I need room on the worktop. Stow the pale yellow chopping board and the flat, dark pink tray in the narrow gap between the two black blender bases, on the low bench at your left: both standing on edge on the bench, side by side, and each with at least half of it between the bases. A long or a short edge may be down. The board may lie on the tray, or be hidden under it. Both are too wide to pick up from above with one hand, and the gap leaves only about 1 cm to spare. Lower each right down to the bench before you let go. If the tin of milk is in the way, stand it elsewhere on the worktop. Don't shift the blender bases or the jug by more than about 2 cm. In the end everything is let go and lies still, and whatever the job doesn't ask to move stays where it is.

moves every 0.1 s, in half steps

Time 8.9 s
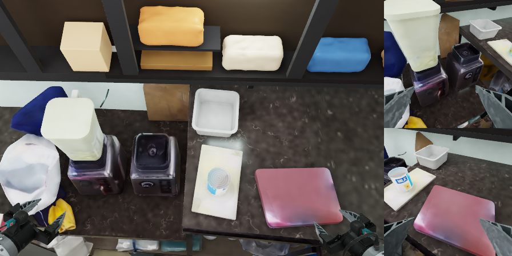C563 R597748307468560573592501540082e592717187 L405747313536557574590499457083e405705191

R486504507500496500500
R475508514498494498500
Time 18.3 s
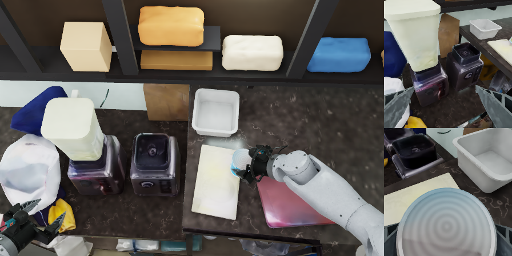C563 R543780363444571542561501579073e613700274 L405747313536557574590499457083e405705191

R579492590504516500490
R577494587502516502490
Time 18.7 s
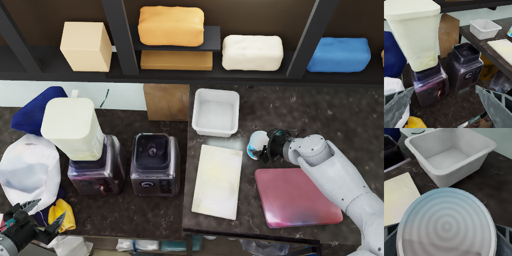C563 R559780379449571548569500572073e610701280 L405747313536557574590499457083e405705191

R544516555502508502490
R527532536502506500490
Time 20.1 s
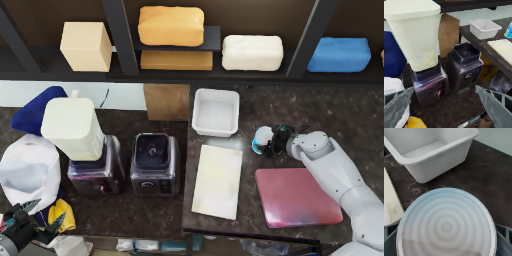C563 R564787385451571551572500570073e606704285 L405747313536557574590499457083e405705191

R500498502502500502514 L510508499498498494460
R500500502502500500510 L522514500497498488460
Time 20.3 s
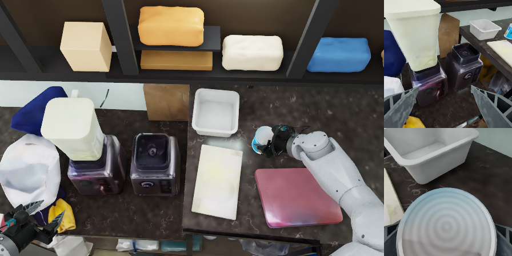C563 R564786386451570551572500570077e606704285 L407748313537556574591496458060e405705191

R508492493500500500509 L550532498494496474471
R517484481 L572546499491492461491
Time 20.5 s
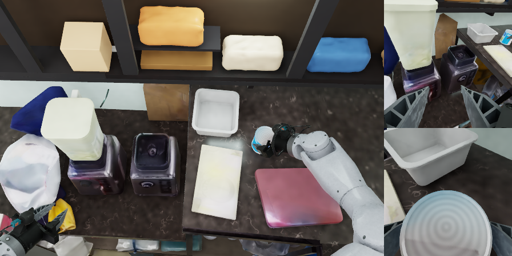C563 R564785385450570551572500570082e607704284 L412751313541554574591485460042e405706191

R534460465 L596562497486490447500
R547444454 L610570496483488439500
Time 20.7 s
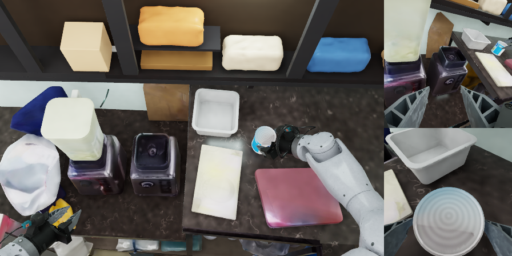C563 R567780381450570551571500570082e610702279 L421757313548549573587466466042e405709191

R548438450500498498500 L618572497483490435500
R540444451498498496500 L618572497483490433500
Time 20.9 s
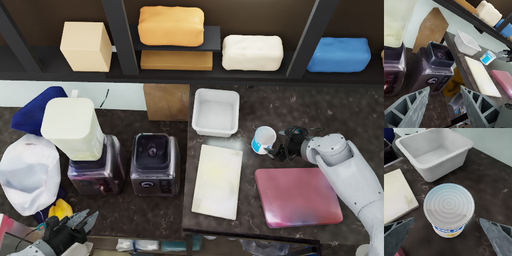C563 R571774376451571550571499571082e613700273 L433764312555541573578444472042e404713193

R502466444493486486500 L616572497483488433500
R467486436488472475500 L614574495483488433500
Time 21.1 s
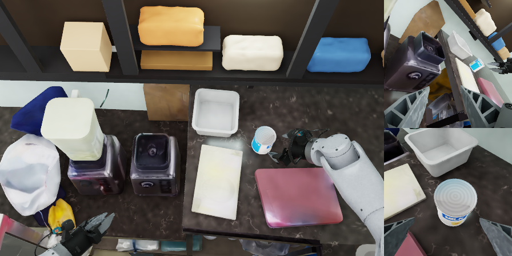C563 R571772370453576544566497575082e615698270 L444771312560531574564426479042e403718195

R432498421481458465500 L614574495483488435500
R417504412479450457500 L614576497481488435500
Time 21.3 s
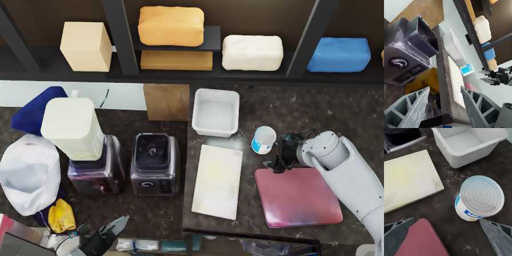C563 R565772362458585531553495584082e614696271 L455779312563521575546412487042e403726198

R414524416479450459500 L613572506483490437500
R422542426479454461500 L611570512485490439500
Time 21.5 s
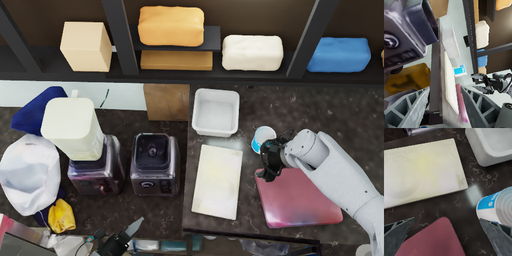C563 R557774354467592519538495592082e611692275 L466786312564512576526404494042e406736201

R441564436481462465500 L592560527488490451500
R450574448484466471500 L575550541491492461500
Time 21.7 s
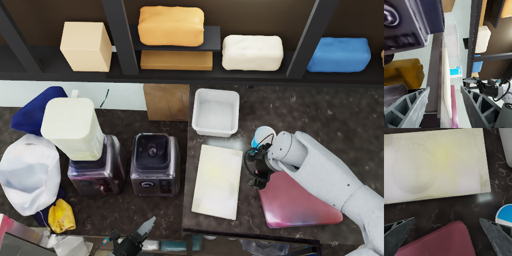C563 R551780349475596510526496597082e607691282 L475793315563505578510401499042e412746204

R469566462489476481500 L547528541496494474500
R482550471491484487500 L528518530497496484500
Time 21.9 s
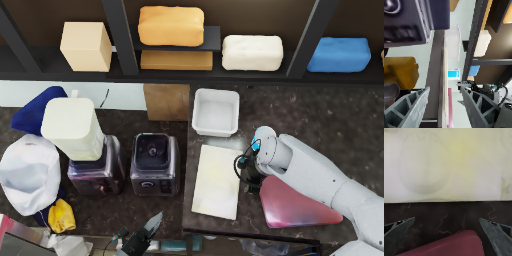C563 R548786346480598505518498598082e604691286 L479795318561501579502400500042e416752206

R495526486495494492500 L511508515499498492500
R499514492 L504502506
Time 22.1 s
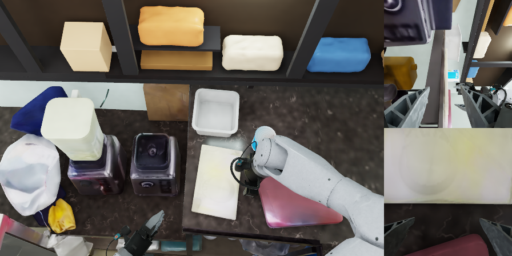C563 R548787345482598504517499599082e603691287 L480796320561500579500400500042e417754207

R502506498
R502506496
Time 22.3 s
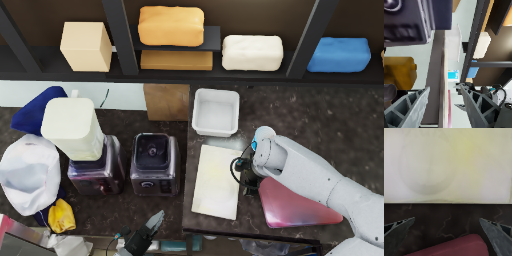C563 R548787345483598504517499599082e603691288 L480796320561500579500400500042e418754207

R502506496
R502506496
R502504498
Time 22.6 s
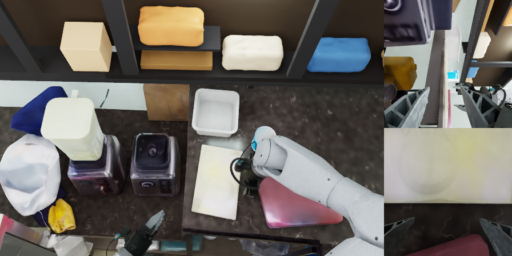C563 R548788345483598504517499599082e603691288 L480796320561500579500400500042e418754207

hold
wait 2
R500516500
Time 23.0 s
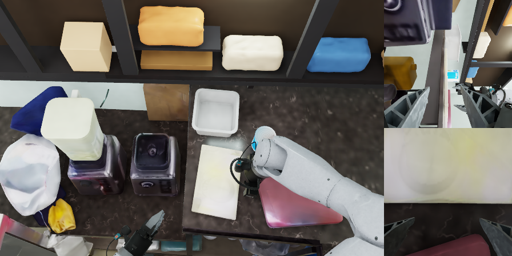C563 R548788345483598504517499599082e603691288 L480796320561500579500400500042e418754207

R498528500
R490534499
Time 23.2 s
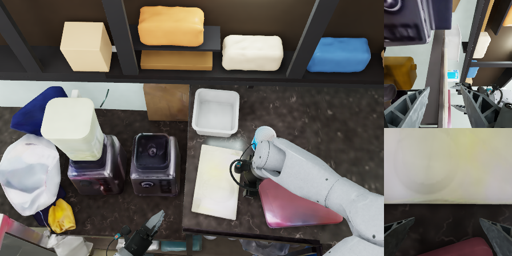C563 R548792345483599504517499599082e602692289 L480796320561500579500400500042e418754207

R482532499
R468518502
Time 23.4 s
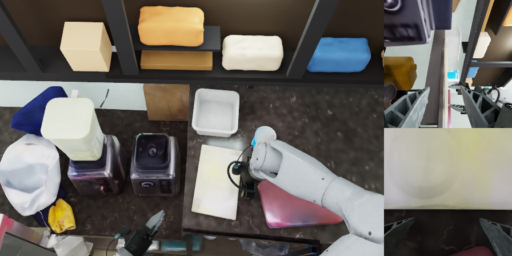C563 R546794344483599504517499599082e601694290 L480796320561500579500400500042e418754207

R460506505
R447500510
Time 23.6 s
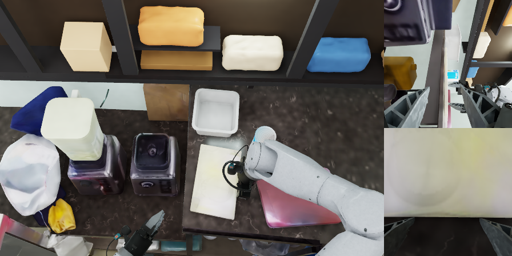C563 R542795345483599503517499599082e599695293 L480796320561500579500400500042e418754207

R437500513
R429498511
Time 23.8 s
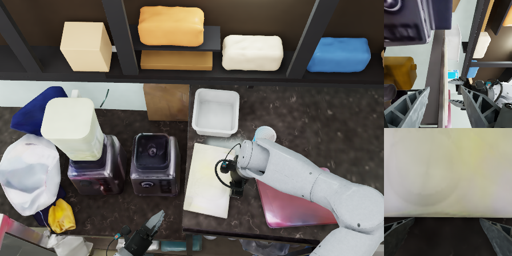C563 R536795346483599504517499598082e596695296 L480796320561500579500400500042e418754207

R429498511
R440498508
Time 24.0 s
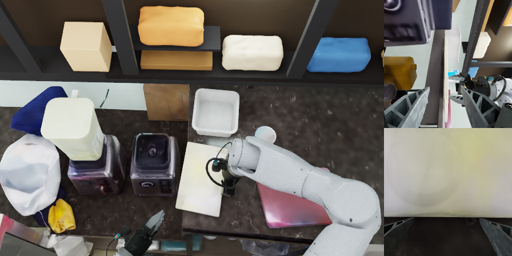C563 R530795347483599504517499599082e592696299 L480796320561500579500400500042e418754207

R452500508
R474500504e479492514
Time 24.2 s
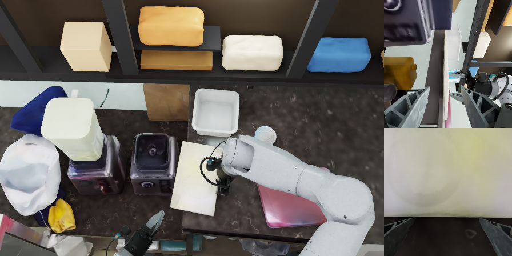C563 R526795348483599503517500599082e590697301 L480796320561500579500400500042e418754207

R488498501e488490507
R500496504
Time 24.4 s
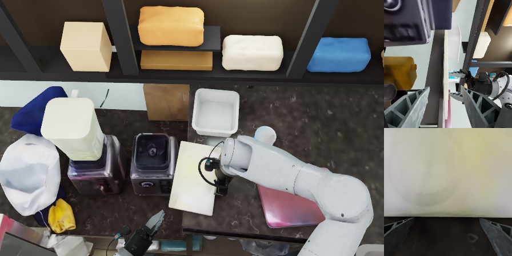C563 R525795348483599503517500599082e589696301 L480796320561500579500400500042e418754207

R500496504
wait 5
L505500508
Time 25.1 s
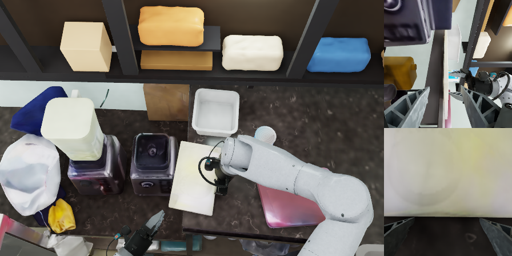C563 R525795348483598503517499599082e589695301 L480796320561500579499400500042e418754208

L511498517
L525498534
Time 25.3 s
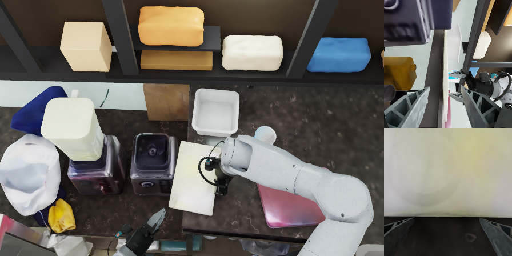C563 R525795348483598503517499599082e589695301 L482796322561500579500400500042e419756209

L536498547
L540496553
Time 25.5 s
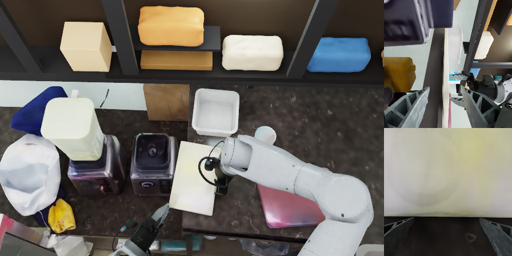C563 R525795348483598503517499599082e589695301 L486796327561500579500400501041e421759212

L540496553
L529498542500500500460
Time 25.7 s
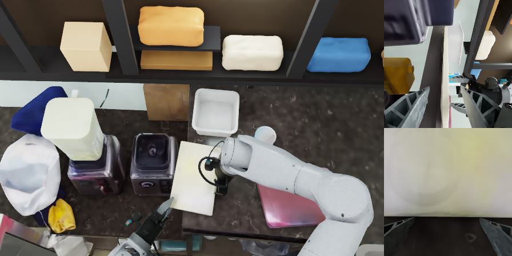C563 R525795348483598503517499599082e589695301 L489795332561500579499400501035e424762215

L520498529500500500460
L509500513500500502472
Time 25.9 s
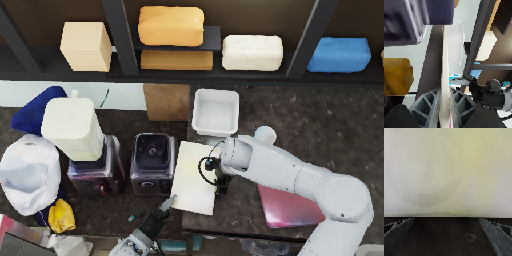C563 R525795348483598504517499599082e589695301 L491795334561500579499400501011e425763217

L504500504500500502490
L502500500500500500490
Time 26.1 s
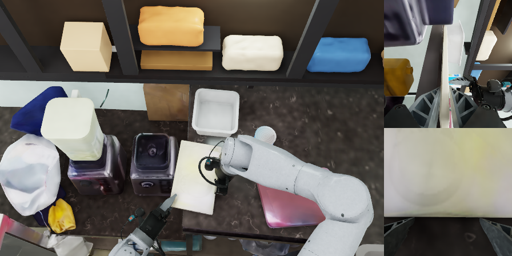C563 R525795348483598504517499599082e589695301 L491795334561500579500400500011e425764217

L502500500500500500490
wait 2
R516496497 L502486498
R532492496 L502472494
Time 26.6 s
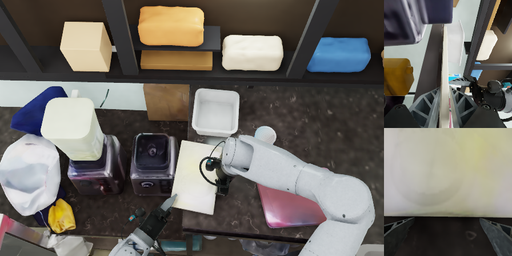C563 R527794348483598503516500599082e590695300 L491794334561501579500400501011e425763216

R568470495500492498500 L493440484
R594450491502482496500 L484414477502500502490
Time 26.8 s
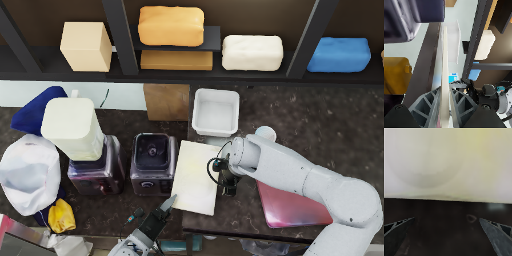C563 R534791346483599502511500599082e594692297 L491789332561502579501400502011e424761213

R616442499504478494500 L461426457505500510490
R625444503503474492500 L439450438505500516490
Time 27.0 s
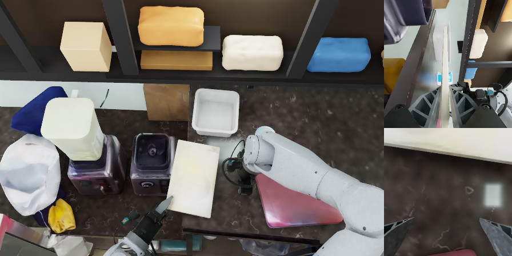C563 R545786345486599501500500600082e598687292 L486782328561503579505400500011e420755207

R635464514503472492500 L412478418504498522490
R638482522503470492500 L401486409504498526490
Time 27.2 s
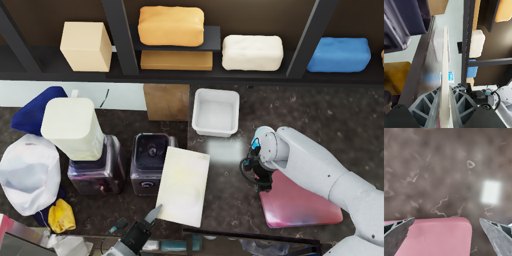C563 R558783347488599500488499599082e601685287 L477780319560507580513401499011e415745200

R642496519503470492500 L395498404502498530490
R638498520503470492500 L395500404502498532490
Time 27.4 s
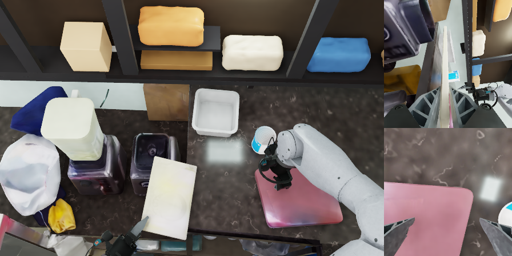C563 R572783349491600500475498597082e604685285 L467780310558512581523403498011e412733194

R640500520503472492500 L393516408503498544490
R640502520501472492500 L393528414504496554490
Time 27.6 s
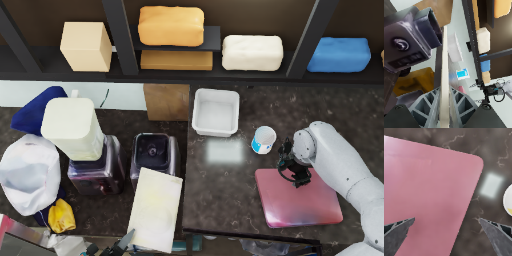C563 R586782351494600500463498593082e605686283 L456783301555520581540408496011e412721189

R640502518501470492500 L409544437505494564490
R640504516501470490500 L425556457505494570490
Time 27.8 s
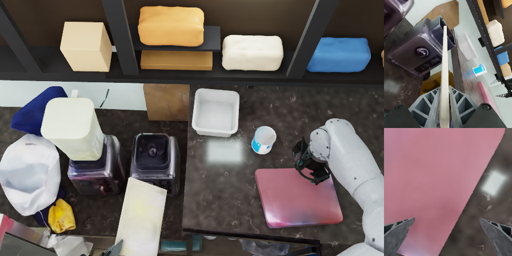C563 R599782353497600500452499588082e606687283 L447789295547532582561421496011e414715185

R631510510501478492500 L446560480507494570490
R623518507502484494500 L457560493509494570490
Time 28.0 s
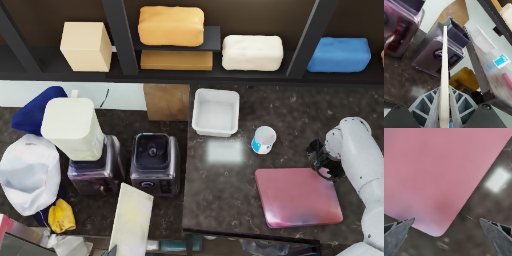C563 R612783354499600501445499583082e606689283 L442796293535541584580441495011e416714184

R590520499500492496500 L468562498509494568490
R558520494 L468562502509494568490
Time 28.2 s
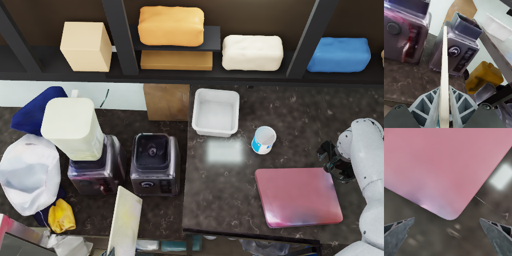C563 R620785354500600500443500582082e606691284 L438803292523547585593464495011e420716183

R524512498e504518500 L472556504509494562490
R510506499e504512498 L474550504508494554490
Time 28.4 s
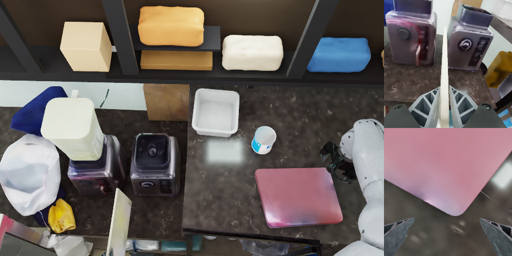C563 R622785354501600500443500582082e606692284 L435809292511549587599486496011e423721182

L482534503507496536490
L488520505506498522490
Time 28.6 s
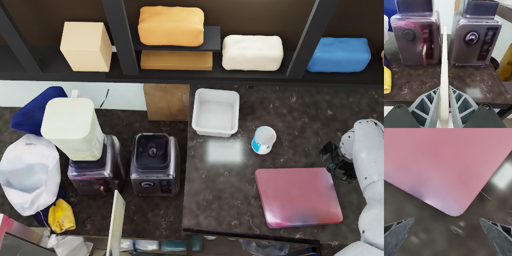C563 R622786354500600500443500582082e606693284 L433813292504548587600497497011e426724182

L492504507505498510490
L496498504
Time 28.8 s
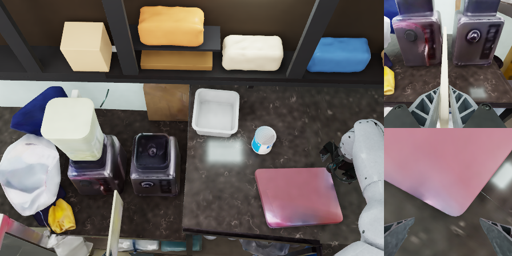C563 R622786354500600500443500582082e606693284 L433814292503548588600500497011e427725182

L498494504
L498494504
L498494504
L498494504
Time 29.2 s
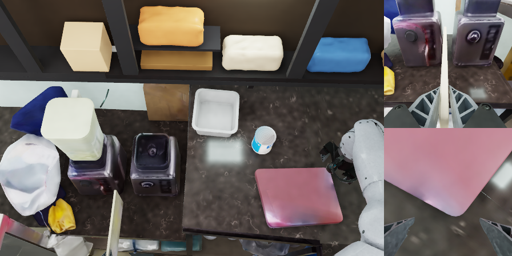C563 R622786353500600500443500582082e606693284 L433813292502548588600499498011e427725182

L498496504
L498498504
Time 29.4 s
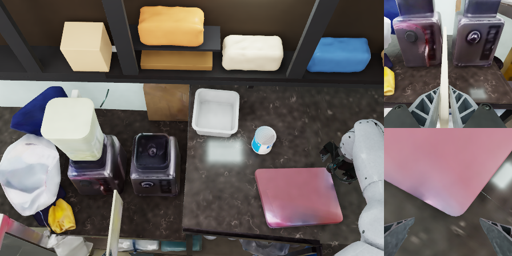C563 R622786354500600500443500582082e606693284 L433813292502547588600499498011e427725182

L498498502
hold
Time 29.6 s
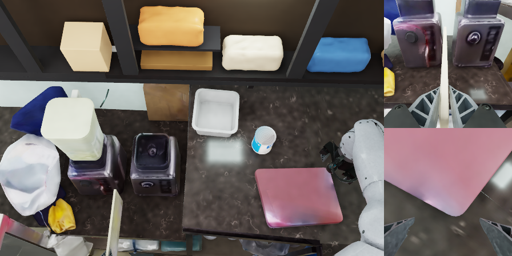C563 R622786354500600500443500582082e606693284 L433813292502547588600500498011e427725182

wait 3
R498514500 L501506512
R498528498 L500510524502502500490
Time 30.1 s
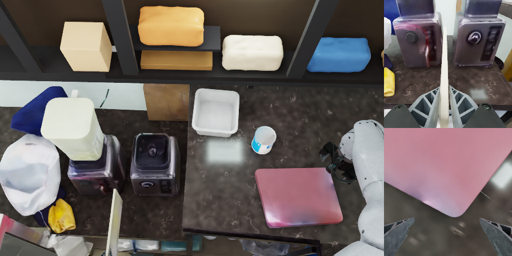C563 R622787354500600501443499582082e606693284 L433814294502547588600500498011e427727182

R496540494 L500514548504502498490
R493546492 L501518566
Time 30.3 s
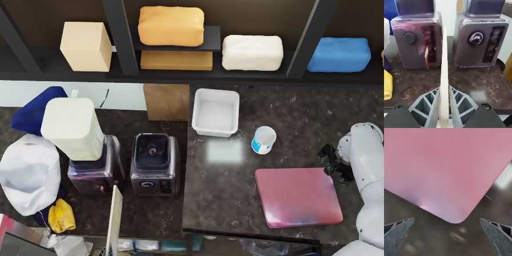C563 R622791353500600501443499582082e606695284 L432816299503546589600499498011e426731184

R483530485 L504518586
R474514480 L505516596
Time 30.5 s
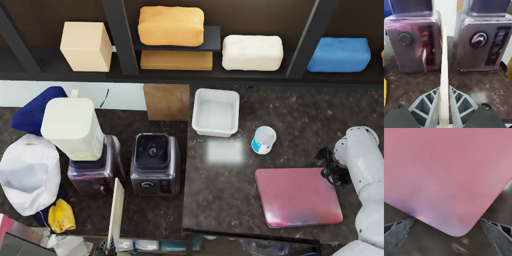C563 R620794352500600500443500582082e607695284 L433818307503546588600499497011e426738189

R462502477 L505514600
R454498473 L504514602
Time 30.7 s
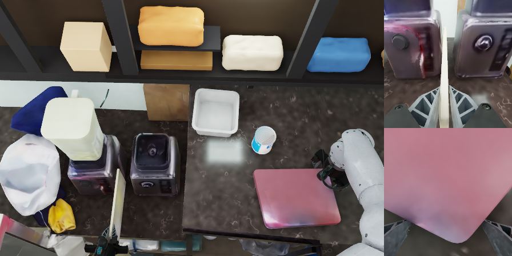C563 R616794350501600500443500582082e608694282 L433820316503546589600499497011e425746194

R439498466500502502500 L504516602
R431498465 L504516602
